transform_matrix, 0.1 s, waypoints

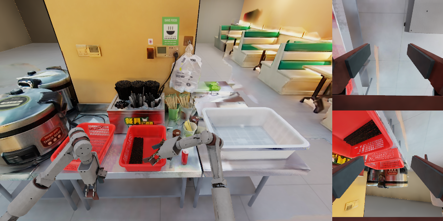R 620 81 234, 32 70 -64, -91 41 0, 78. L 490 287 156, 0 0 -100, -100 -4 0, 65. Base. Head 0 34. Camera 108 1 817, 84 0 -55, 0 -100 1
right matrix: -0.261 -0.912 0.317 0.620 -0.584 0.411 0.701 0.081 -0.769 -0.002 -0.639 0.234; gripper: 0.078
left matrix: 0.041 -0.999 -0.002 0.490 -0.999 -0.041 0.005 0.287 -0.005 0.002 -1.000 0.156; gripper: 0.065
base: 0.000 0.000 0.000
head: 0.000 0.588

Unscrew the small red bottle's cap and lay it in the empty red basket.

right matrix: -0.258 -0.911 0.321 0.620 -0.592 0.411 0.693 0.081 -0.763 -0.011 -0.646 0.234
left matrix: 0.058 -0.998 -0.005 0.490 -0.998 -0.058 0.004 0.286 -0.004 0.005 -1.000 0.156; gripper: 0.066
base: 0.008 -0.006 -0.009
